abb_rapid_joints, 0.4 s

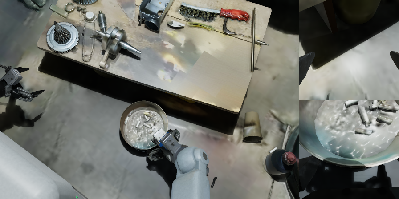R joints -44 48 -27 70 4 -6 -40, 365 -165 45, 10 50 -86, 98 -19 1, 101. L joints 106 -19 -3 -110 -50 -15 -20, 274 306 195, 71 -22 -67, -29 -96 0, 101. Camera 155 -278 1476, 22 16 -96, 58 -82 0
T_ROB_R: MoveAbsJ [-44.0,48.1,-27.4,70.2,4.0,-6.2,-40.0], vmax, fine, tool0;
T_ROB_R: g_MoveTo 101.4;
T_ROB_L: MoveAbsJ [106.2,-18.8,-2.8,-109.9,-50.0,-14.8,-20.2], vmax, fine, tool0;
T_ROB_L: g_MoveTo 101.4;

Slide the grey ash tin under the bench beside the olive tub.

T_ROB_R: MoveAbsJ [-45.8,51.2,-28.1,74.0,3.6,-10.8,-36.9], vmax, fine, tool0;
